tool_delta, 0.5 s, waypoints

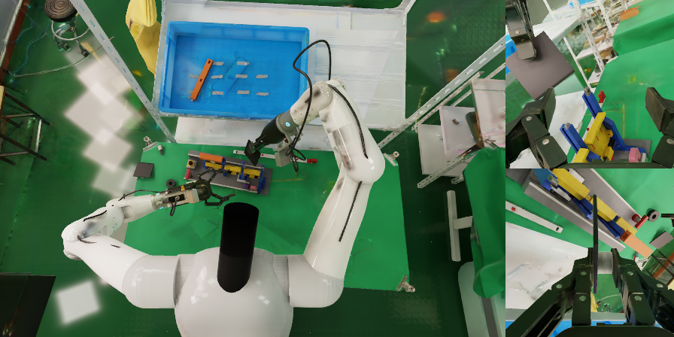R 6 1038 399, -43 90 -2, -79 -38 -49, 18. L -68 1093 290, 96 3 26, 23 39 -89, 88. Camera 1347, 1 95 30, 100 -1 0

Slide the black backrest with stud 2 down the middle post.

R508503508519507425482 L481508495510497494501
